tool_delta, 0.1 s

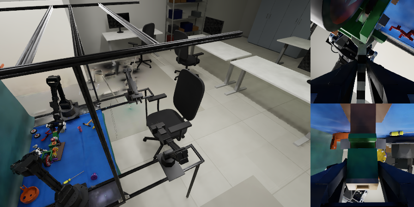R -892 1071 888, 19 49 -85, 97 2 22, 32. L -883 1019 674, 6 43 90, -84 51 -19, 9. Camera 1182, 0 63 77, 100 0 0

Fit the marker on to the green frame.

R500500500500500500468 L497506500508500486491
